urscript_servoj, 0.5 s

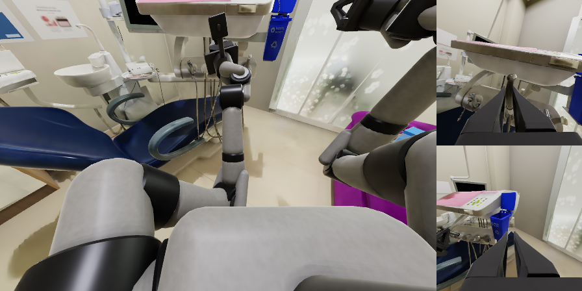R joints -32 16 38 -143 53 82 0, 533 -249 1040, 97 25 8, 25 -97 0, 11. L joints 5 -35 -32 -128 -34 28 15, 599 63 960, 90 22 38, 14 -96 22, 13. Torso joints 280. Base. Camera 65 59 1017, 70 -1 -72, -1 -100 0
servoj([-0.5524, 0.2776, 0.6591, -2.4879, 0.9328, 1.4247, 0.0065]) # right
rq_move(224) # right
servoj([0.0796, -0.6077, -0.5528, -2.2266, -0.5988, 0.4927, 0.2543]) # left
rq_move(219) # left
set_torso([0.280])
set_base([0.000, 0.000, 0.0000])

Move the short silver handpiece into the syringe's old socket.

rq_move(221) # right
servoj([0.1316, -0.5572, -0.6707, -2.3521, -0.6636, 0.5700, 0.2635]) # left
rq_move(255) # left
set_base([0.000, 0.000, -0.0004])
